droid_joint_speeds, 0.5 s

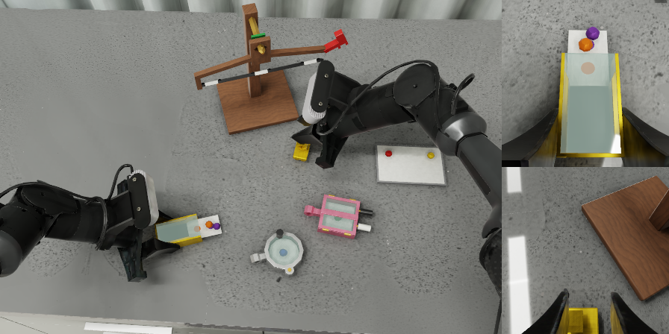R joints 14 113 -87 50 53 -88, 412 -41 68, 18 67 -72, 98 -21 5, 27. L joints 2 80 -37 -51 54 109, 240 175 20, 18 -59 -79, -95 -30 1, 40. Camera -1 -5 715, 46 7 -88, 6 -100 -4

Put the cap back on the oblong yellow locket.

[0.00, 0.00, 0.00, 0.01, 0.00, -0.01, 0.72, 0.00, 0.00, 0.00, 0.00, 0.00, 0.00, 1.00]
